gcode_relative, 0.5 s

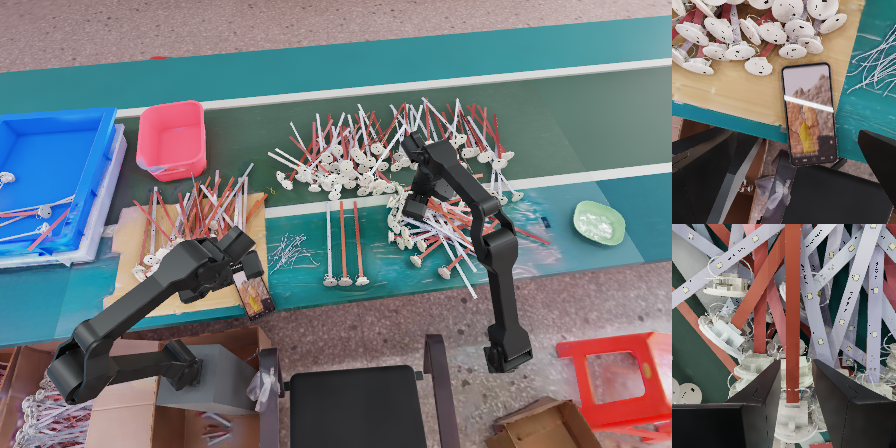R 451 -241 86, 13 -4 -99, -91 40 -14, 22. L 188 279 158, 28 9 -96, 35 -94 2, 85. Camera -140 21 976, 50 -1 -87, -4 -100 -1

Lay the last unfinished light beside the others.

T1 G91 G1 X1.2 Y-1.0 Z-11.2 A0.1 B-0.2 C0.0 S21.4
T2 G91 G1 X0.0 Y0.0 Z0.0 A0.0 B0.0 C0.0 S86.0
